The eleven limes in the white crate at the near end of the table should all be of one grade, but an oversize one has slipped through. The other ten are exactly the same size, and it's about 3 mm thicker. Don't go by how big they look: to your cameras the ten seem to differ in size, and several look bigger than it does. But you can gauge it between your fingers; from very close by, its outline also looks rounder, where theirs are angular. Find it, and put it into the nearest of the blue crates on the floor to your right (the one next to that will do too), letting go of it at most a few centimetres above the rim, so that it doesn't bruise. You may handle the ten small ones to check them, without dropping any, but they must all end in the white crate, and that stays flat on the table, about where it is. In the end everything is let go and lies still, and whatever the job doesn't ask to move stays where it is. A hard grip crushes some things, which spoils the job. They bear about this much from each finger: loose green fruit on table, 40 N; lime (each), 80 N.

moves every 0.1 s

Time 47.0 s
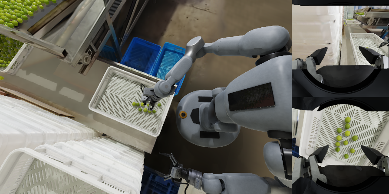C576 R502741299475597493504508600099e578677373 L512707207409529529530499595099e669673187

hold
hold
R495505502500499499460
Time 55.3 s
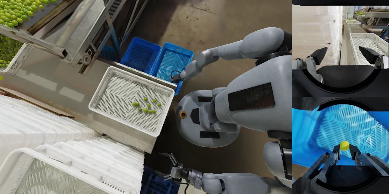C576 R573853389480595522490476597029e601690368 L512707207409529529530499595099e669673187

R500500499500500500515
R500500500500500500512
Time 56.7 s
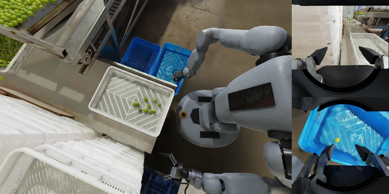C576 R575834389480595523491474596069e597673392 L512707207409529529530499595099e669673187

R502487492e506491512
R501496495
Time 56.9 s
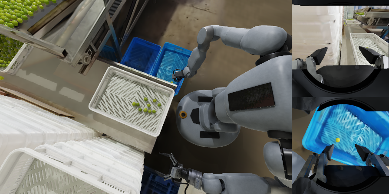C576 R574830388479595522490475596069e598671395 L512707207409529529530499595099e669673187

R502501497
R501501498
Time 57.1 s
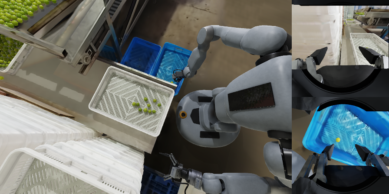C576 R575830387480595522490475596069e598671395 L512707207409529529530499595099e669673187

R501500498
hold
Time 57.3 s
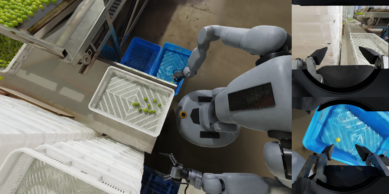C576 R575830387480595522490476596069e598671395 L512707207409529529530499595099e669673187

hold
hold
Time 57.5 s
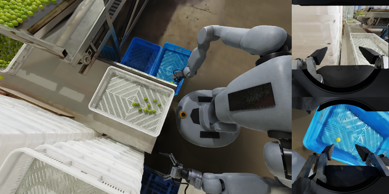C576 R575830387480595522490476596069e598671395 L512707207409529529530499595099e669673187

hold
hold
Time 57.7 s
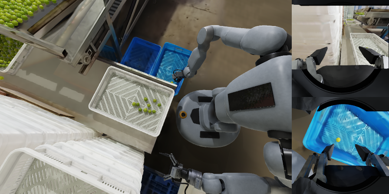C576 R575830387480595522490476596069e598671395 L512707207409529529530499595099e669673187

hold
hold
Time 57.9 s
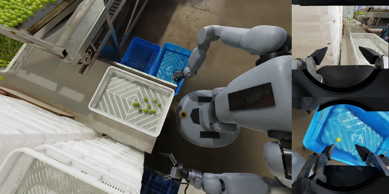C576 R575830387480595522490476596069e598671395 L512707207409529529530499595099e669673187

hold
hold
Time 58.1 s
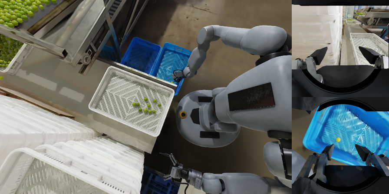C576 R575830387480595522490476596069e598671395 L512707207409529529530499595099e669673187

hold
hold
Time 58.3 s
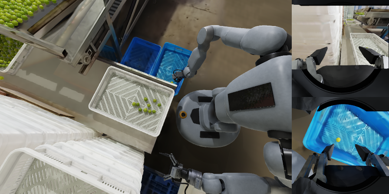C576 R575830387480595522490476596069e598671395 L512707207409529529530499595099e669673187

hold
hold
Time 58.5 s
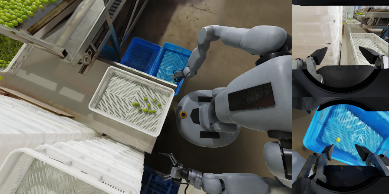C576 R575830387480595522490476596069e598671395 L512707207409529529530499595099e669673187

done
